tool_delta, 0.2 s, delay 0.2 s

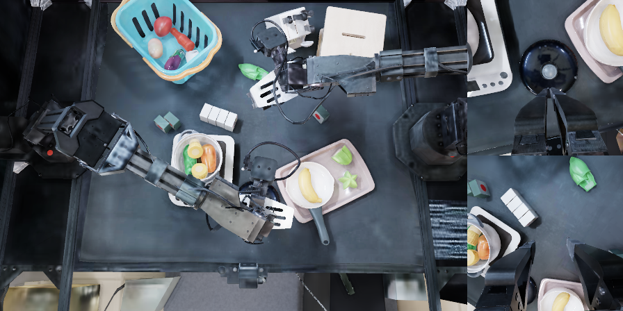R 63 836 377, -34 91 24, 85 18 50, 39. L 41 910 137, 6 94 33, 99 0 -17, 0. Camera 1000, -1 96 27, 100 1 0

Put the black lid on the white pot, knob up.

R500500500500500500499 L503501521502482500549
